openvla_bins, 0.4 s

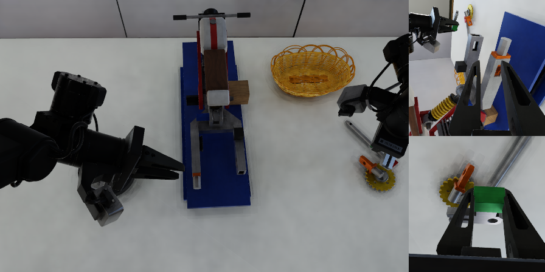R 325 10 684, 2 39 92, 48 -81 33, 28. L -49 54 575, 91 26 32, -42 56 72, 23. Camera 684, 0 -45 -89

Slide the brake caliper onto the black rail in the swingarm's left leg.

82 157 66 154 104 58 0 128 128 128 128 128 128 60
